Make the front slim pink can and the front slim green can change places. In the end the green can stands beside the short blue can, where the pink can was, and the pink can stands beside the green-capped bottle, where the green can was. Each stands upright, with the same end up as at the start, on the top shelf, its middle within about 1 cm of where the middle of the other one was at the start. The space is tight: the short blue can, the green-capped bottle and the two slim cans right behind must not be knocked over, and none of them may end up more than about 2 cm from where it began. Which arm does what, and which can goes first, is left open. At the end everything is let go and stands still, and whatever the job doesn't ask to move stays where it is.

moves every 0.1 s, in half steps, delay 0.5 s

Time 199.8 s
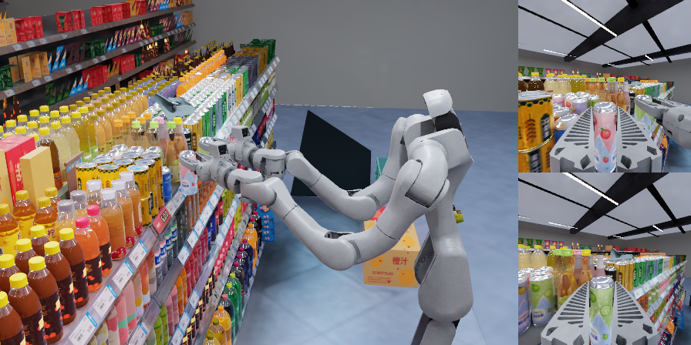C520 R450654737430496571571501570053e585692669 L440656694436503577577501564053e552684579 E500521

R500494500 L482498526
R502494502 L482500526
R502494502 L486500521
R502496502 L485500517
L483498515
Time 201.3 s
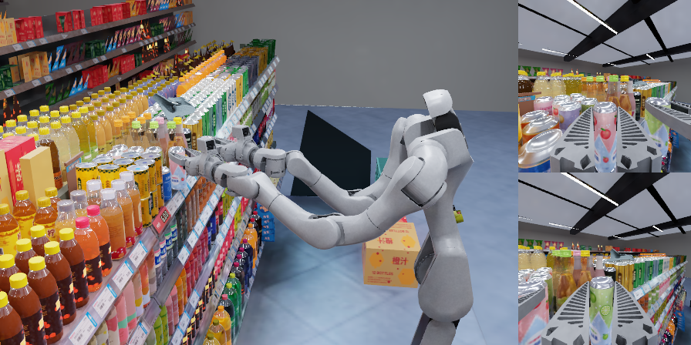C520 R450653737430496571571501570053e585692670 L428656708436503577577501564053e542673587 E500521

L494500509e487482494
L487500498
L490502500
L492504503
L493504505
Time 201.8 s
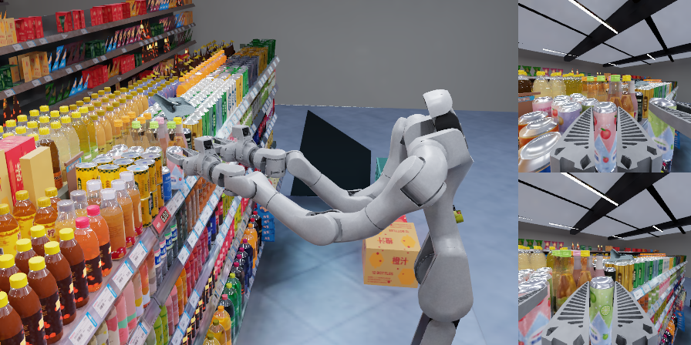C520 R450653737430496571571501570053e585692670 L427656710436503577577501564053e540670588 E500521

L493504507
L497502507
L501504504
L501506504
L501508504
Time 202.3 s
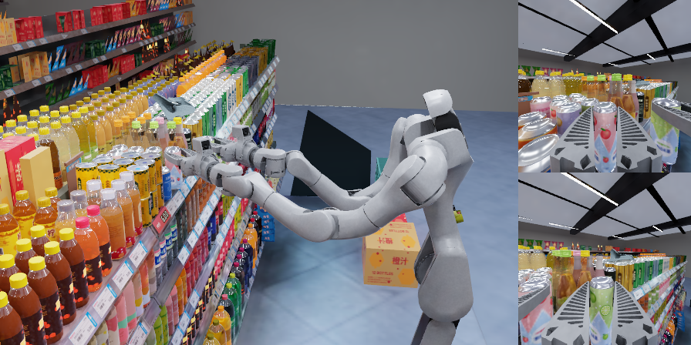C520 R450653737430496571571501570053e585692670 L424657710436503576576501564053e539667588 E500521

L501504504500500500514e495494495
L502502502500500500507e495494493
L495502495
L497506496
L500506498
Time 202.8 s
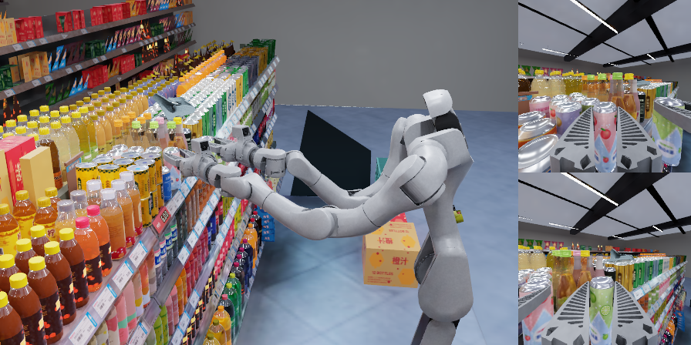C520 R450653737430496571571501570053e585692670 L424658711436503576577501564053e538666588 E500521

L500506498
L500506498
L500506498
L500504500
hold
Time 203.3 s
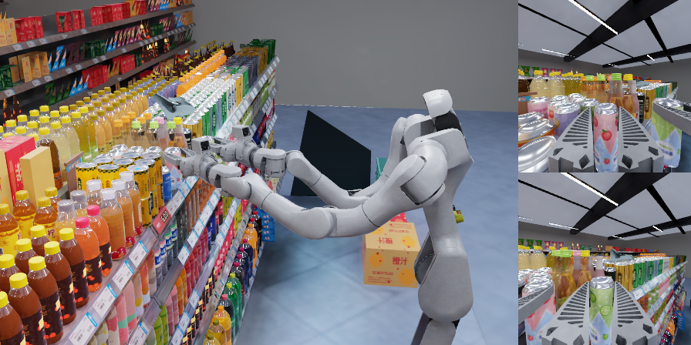C520 R450653737430496571571501570053e585692670 L424658711436502577577501564060e537666587 E500521

hold
L508502490
L515500481
L518502476
L513502481
L511502480500500500506
L514500475500500500506
L515500473
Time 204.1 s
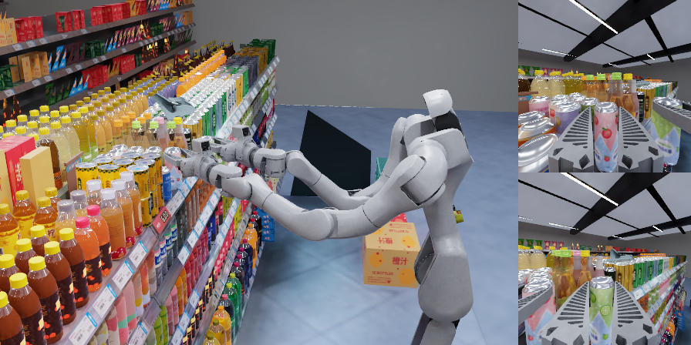C520 R450653737430496571571501570053e585692670 L425658710436503577577501564060e538667586 E500521

L516502475
L515502473
L517502472
L517502472
L518502474
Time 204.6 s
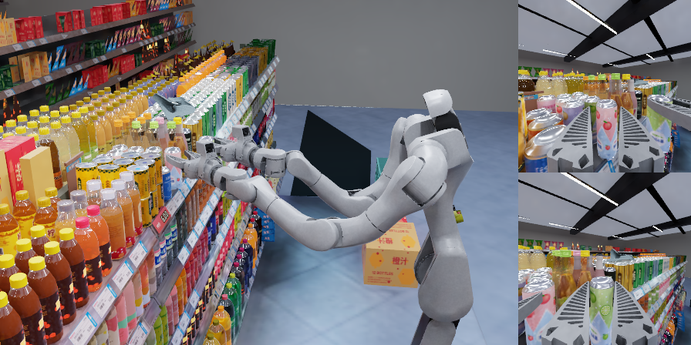C520 R450653737430496571571501570053e585692670 L429658704436503577577502564065e541673581 E500521

L511502484
L509500482
L510498476
L511500472
L511502472
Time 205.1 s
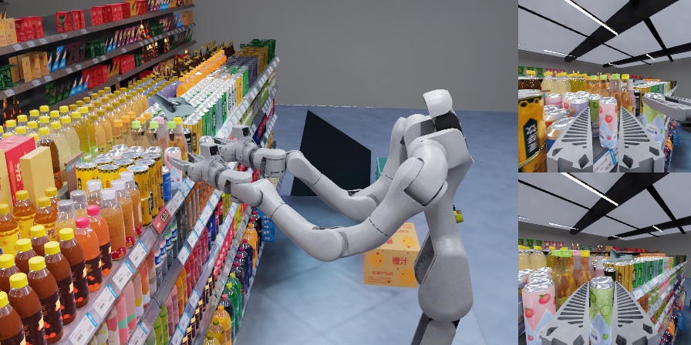C520 R450653737430496571571501570053e585692670 L433658698435503576576502565065e544677576 E500521

L509500472
L509500472
L511500472
L511502472
L507502482
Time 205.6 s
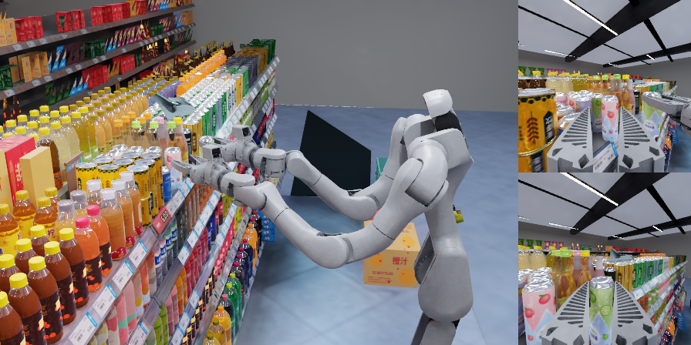C520 R450653737430496571571501570053e585692670 L435658692435503576576502565065e547680571 E500521

R499498492 L505500481
R497498486 L505498475
R496500480 L505498471
R496498480 L505500473
R496498480 L503500471
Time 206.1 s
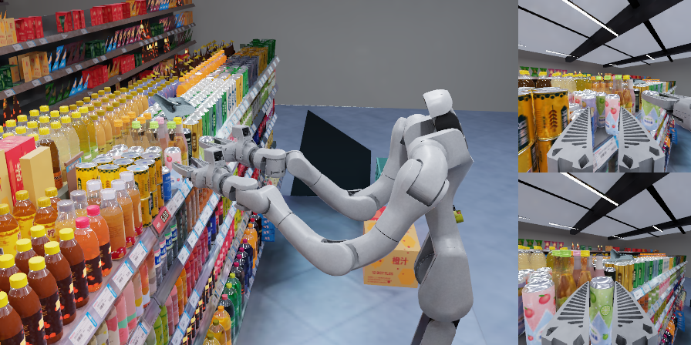C520 R450653737430496571571501570053e585692669 L436659685435503576576502565065e549682566 E500521

R494496481 L503500471
R494496481 L505500471
R496494480 L505500471
R497494486 L505500481
R495496483 L503500481
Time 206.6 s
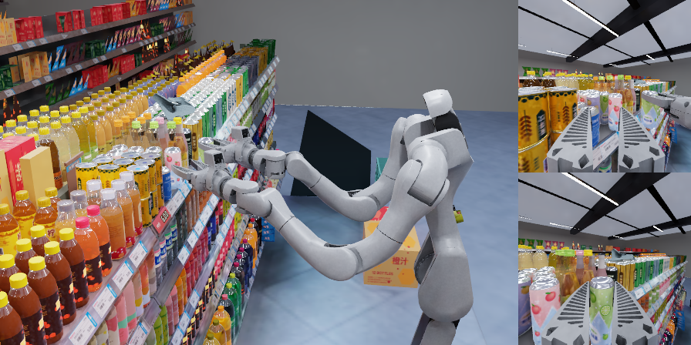C520 R449654734430496571571501570053e585691668 L437658679435503576576502565065e551683563 E500521

R493496475 L502500477
R492496469 L501500471
R493494471 L501500471
R493494471 L501498471
R492494469 L501498471
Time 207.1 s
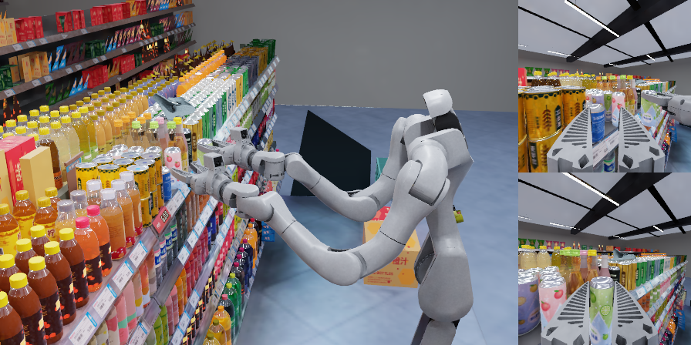C520 R448654730430496571571501570053e585691666 L437658672436503576576502564065e553684558 E500521

R492494469 L501500471
R493496471 L501500471
R496496478 L501498482
R494494479 L501498482
R493494475 L500498476
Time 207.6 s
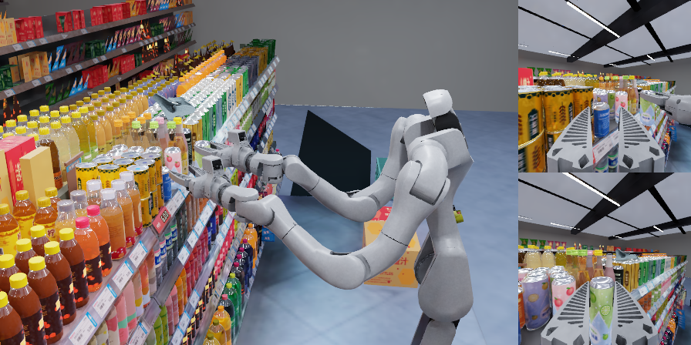C520 R447654723430496571571501570053e584689663 L437658665435503576576502565065e555684554 E500521

R490494469 L498498470
R490494469 L499498472
R490494469 L499498472
R491494471 L499496472
R491494471 L498496470
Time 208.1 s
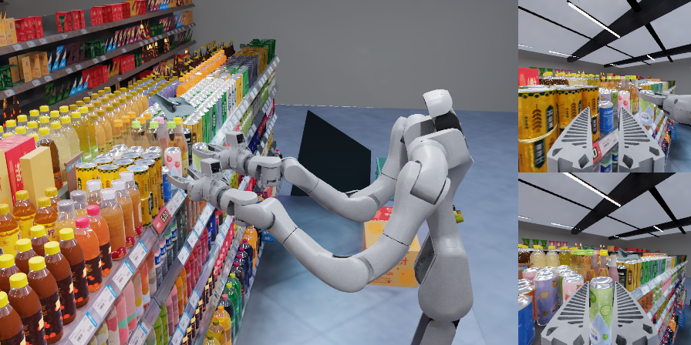C520 R445654717430496571571501570053e584688661 L436659658435503576576502565065e556684550 E500521

R490494469 L498496470
R494494477 L499496482
R492494479 L499496484
R489494476 L499496482
R486494470 L496498478
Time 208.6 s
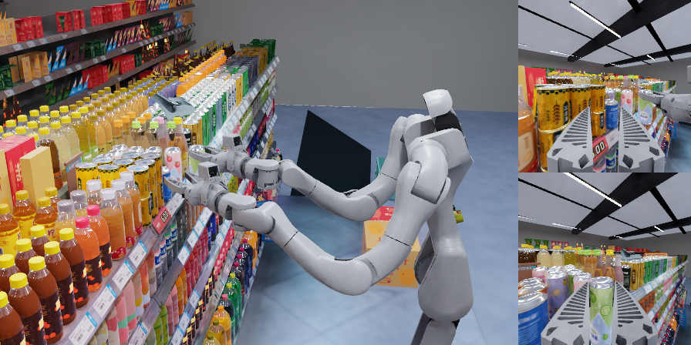C520 R443654711430496571571501570053e583686658 L435659651436503576576501564065e558683546 E500521

R487492472 L498498480
R487492474 L498496480
R489492476 L499496484
R490492477 L497496486
R490492479 L499496486
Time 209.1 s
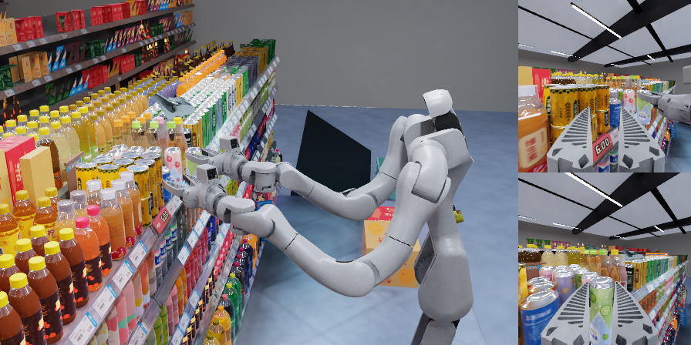C520 R440655705430496571571501570053e581684656 L434659646436503576576502564065e559683544 E500521

R492492481 L499496486
R493492483 L500496490
R495492485 L499496492
R494492487 L501496496
R492494489 L502494498
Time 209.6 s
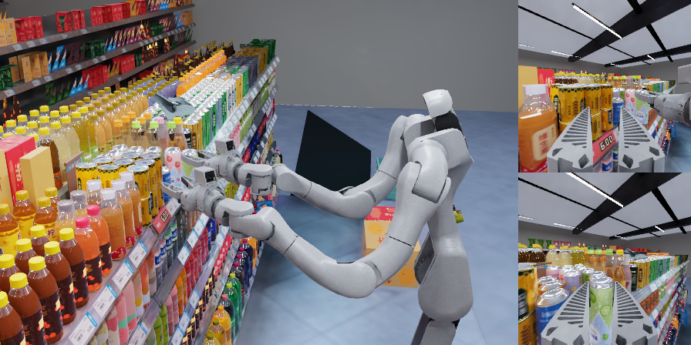C520 R438655700430496571571501570053e579681654 L434659642436503576576502564065e559682542 E500521

R492494491 L502494500
R492494491 L502494500
R492494491 L502494500
R493494493 L502496500
R493496493
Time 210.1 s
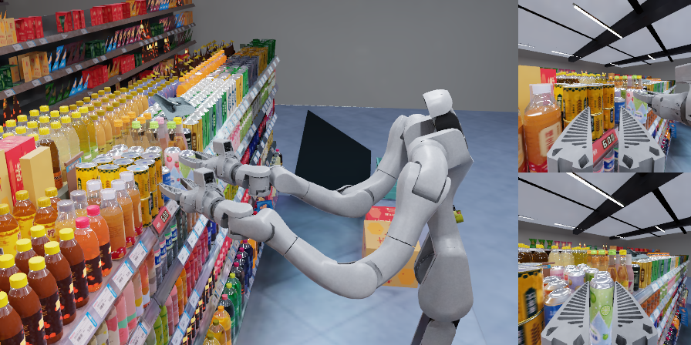C520 R436654697430496571571501570053e578679652 L433659640435504576576501565065e559682541 E500521

R493496493
R493496493
R491496494
R490498492
R495498493
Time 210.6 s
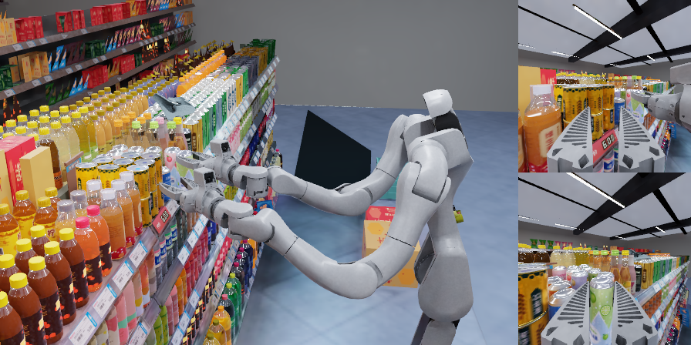C520 R434654696430496571571500570053e576677652 L434659640436503577577501564065e560682541 E500521

R497498496
hold
hold
hold
hold
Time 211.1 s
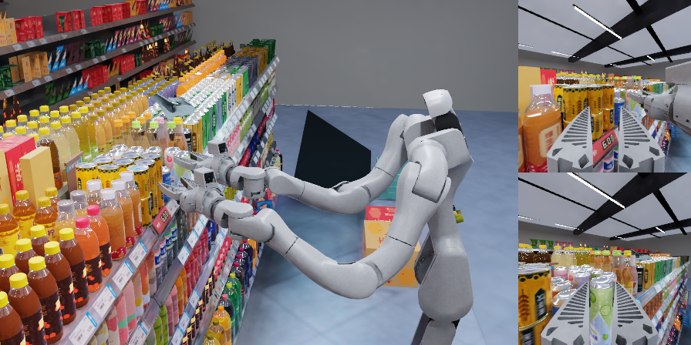C520 R432654695430495571571500570053e575676652 L434659640436503577577501564065e560682541 E500521

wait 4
R488500500
R478500502
R476496502
R476496504
R478498504
R478498502
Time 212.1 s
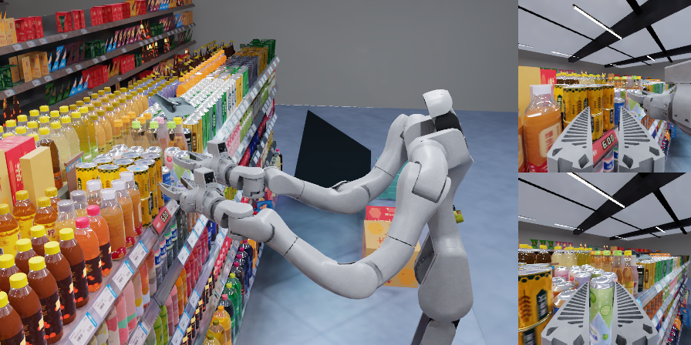C520 R431654695430496571571501570053e574675652 L434659640436503577577501564065e560682541 E500521

R480498502
R486496501
R488496500
R486498501
R486500501
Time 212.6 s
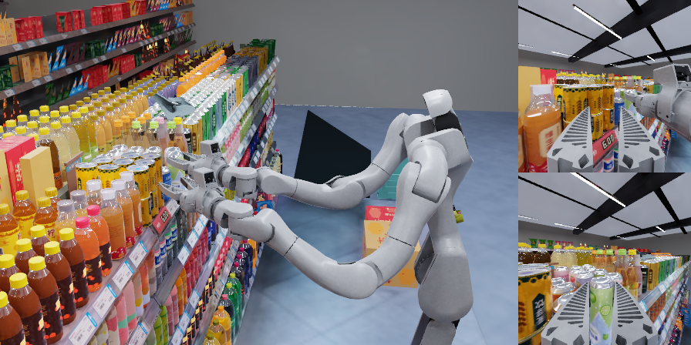C520 R426655696430496571571501570053e570671652 L434659640436503577577501564065e560682541 E500521

R487498498
R487498498
R490498500
R490498500e490494512
R490498500e492496512
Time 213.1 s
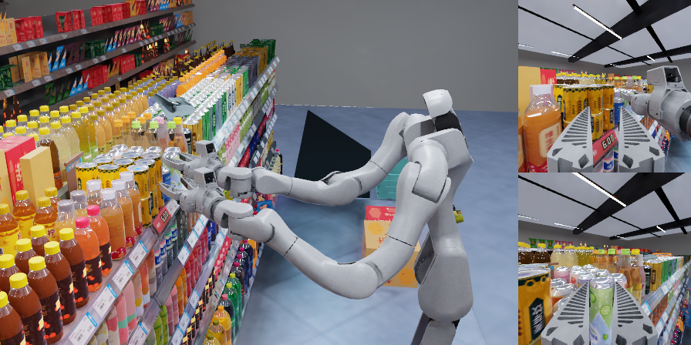C520 R422655696430496571571501570053e567668653 L434659640436503577577501564065e560682541 E500521

R491494504
R492496503
R491498504
R491500504
R492498501
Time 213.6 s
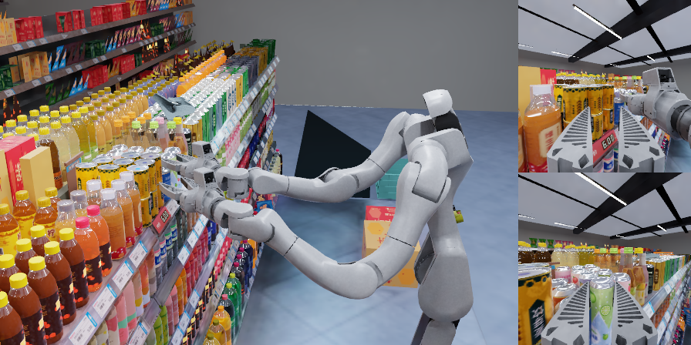C520 R420656696430496571571501570053e565666654 L434659640436503577577501564065e560682541 E500521

R496500501
R498504500
R500504500
R500504500
R500504498500500500514
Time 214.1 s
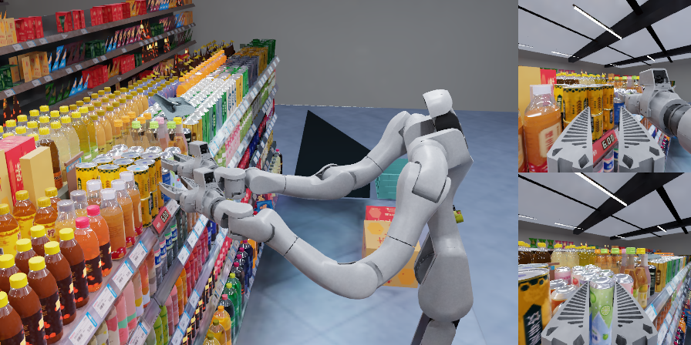C520 R418656697430496571571501570053e563664655 L434659640436503577577501564065e560682541 E500521

R500502498500500500508
hold
hold
hold
hold
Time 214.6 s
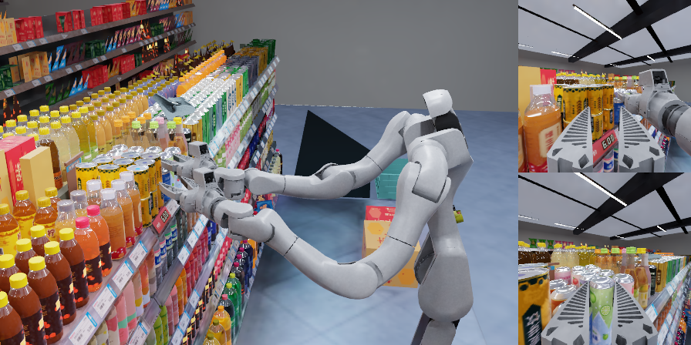C520 R418656697430495571571501570056e563663655 L434659640436503577577501564065e560682541 E500521

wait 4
R509502492
R517502485
R514500485
R516500485502498500505
R521498480502496502505
R525502479
R523504480
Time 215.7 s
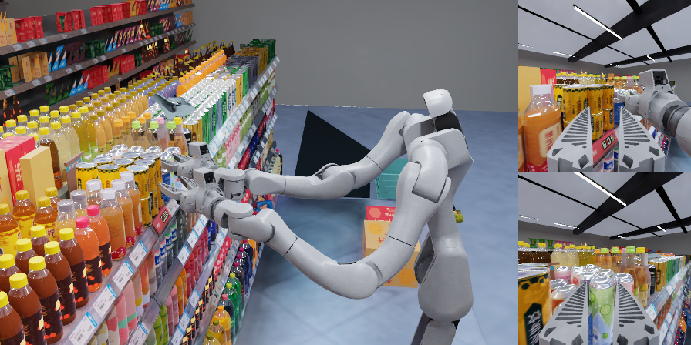C520 R419656696430496571571501570061e564665655 L434659640436503577577501564065e560682541 E500521

R523502480500496500500
R516500485
R516502487502496500500
R517500485502494500500
R519502484502494500500
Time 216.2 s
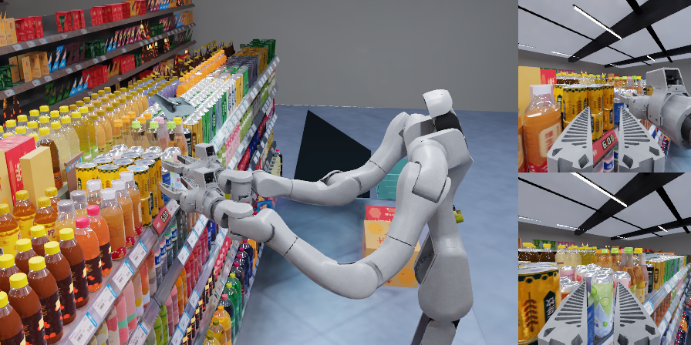C520 R423656692429495570570501571065e568669653 L434659640436503577577501564065e560682541 E500521

R518502487
R516502487500496500500
R514500487500494500500
R512500490
R511502492
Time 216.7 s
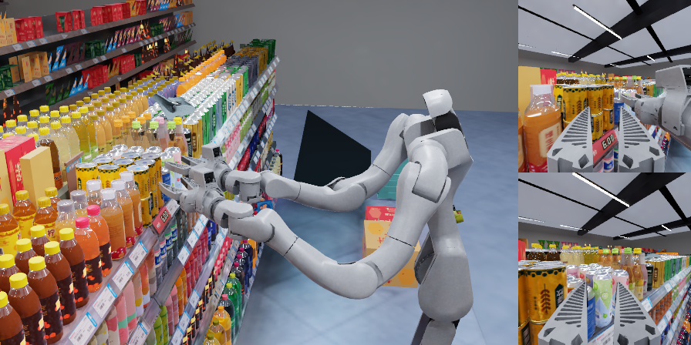C520 R428656688426495567567501574065e573675653 L434659640436503577577501564065e560682541 E500521

R509500492502496500500
R509498492
R509500494
R511500492502498502500
R511498492502496502500
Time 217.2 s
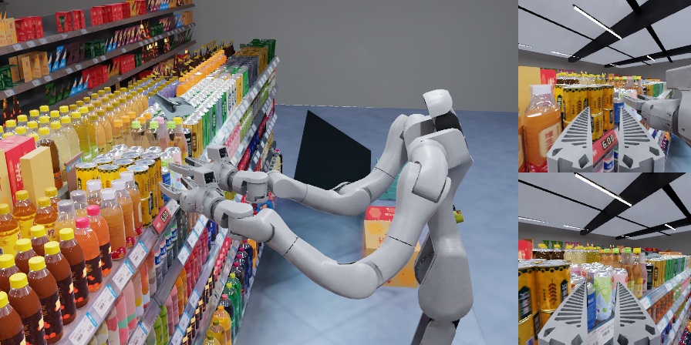C520 R431657685424496565565502576065e577678653 L434659640436503577577501564065e560682541 E500521

R509500494
R509500494
R509500492500496500500
R511498492
R511500492
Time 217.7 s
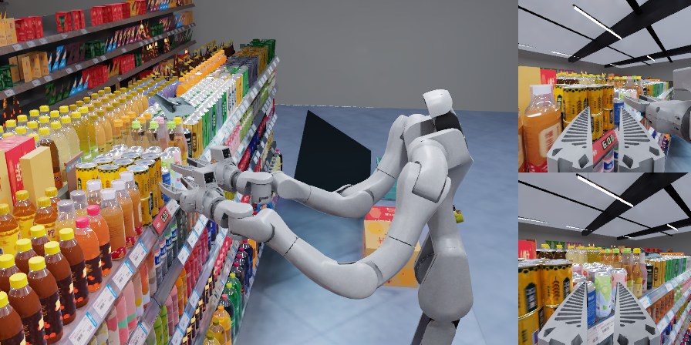C520 R433656684423495563563501578065e579681653 L434659640436503577577501564065e560682541 E500521

R509500492502496500500
R509500494
R506500497
R501500496
R501498496
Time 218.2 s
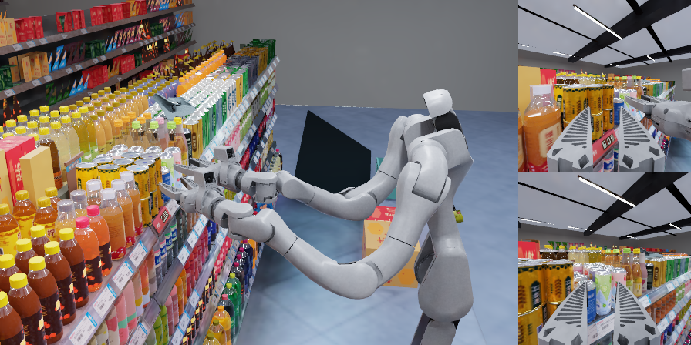C520 R435656683421496562562502579065e582683653 L434659640436503577577501564065e560682541 E500521

R501498496
R501498496
hold
hold
hold
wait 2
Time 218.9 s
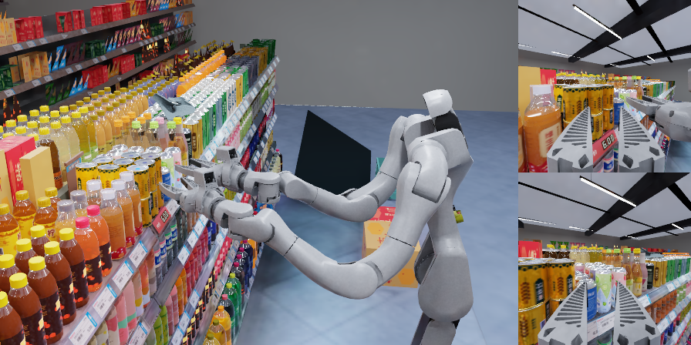C520 R436657682421495561561501579065e583684653 L434659640436503577577501564065e560682541 E500521

hold
hold
hold
hold
hold
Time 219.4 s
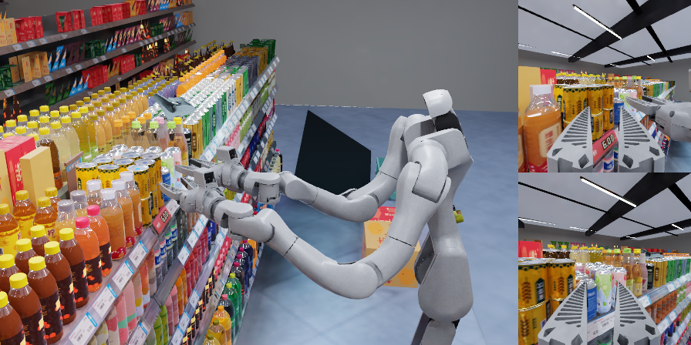C520 R436657682421495560561501580065e583684653 L434659640436503577577501564065e560682541 E500521

hold
hold
hold
hold
hold
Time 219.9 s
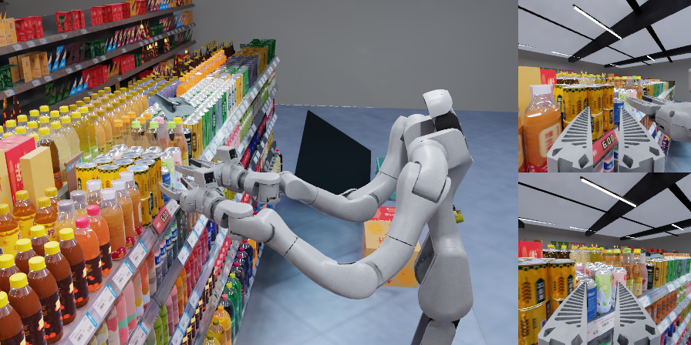C520 R436657682421495560561501580065e583684653 L434659640436503577577501564065e560682541 E500521

done
